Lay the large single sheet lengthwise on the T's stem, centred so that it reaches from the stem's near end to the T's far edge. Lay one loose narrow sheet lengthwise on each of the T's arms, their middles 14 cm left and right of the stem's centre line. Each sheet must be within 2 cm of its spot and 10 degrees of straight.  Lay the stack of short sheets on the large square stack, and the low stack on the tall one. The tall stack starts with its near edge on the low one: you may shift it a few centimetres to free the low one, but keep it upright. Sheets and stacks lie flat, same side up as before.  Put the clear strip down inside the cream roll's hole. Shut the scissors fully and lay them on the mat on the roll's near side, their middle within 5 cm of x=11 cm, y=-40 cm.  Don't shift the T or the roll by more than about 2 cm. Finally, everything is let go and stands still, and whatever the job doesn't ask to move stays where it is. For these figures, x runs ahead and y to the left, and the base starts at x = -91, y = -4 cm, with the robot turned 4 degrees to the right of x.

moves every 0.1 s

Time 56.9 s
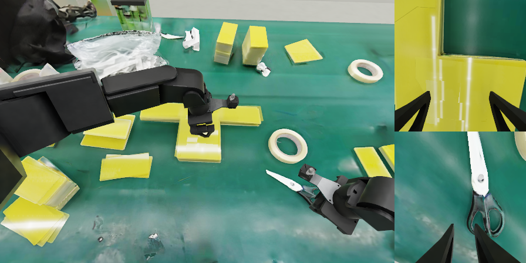C560 R576621264498599511570494571027e641534246 L508622322525597501503500400079e422560299

R471498484502507505500 L466493480500498499500
R471498484502507505506e491532505 L467493480
R472498484501508504506e489536503 L466493480500499499500
R472497486501509505500 L466493481501498499500
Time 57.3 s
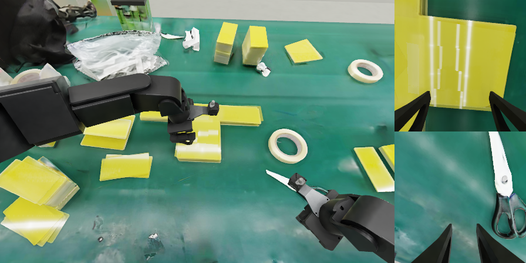C560 R567622258497599514578494562032e637548249 L494621316524597501505500400079e409559292

R471496491503509505500 L466493480501498499505
R473496490503509504500 L466493479500499498505
R472499485501508505500 L467493480501498498500
R474500484501508504506 L466493481
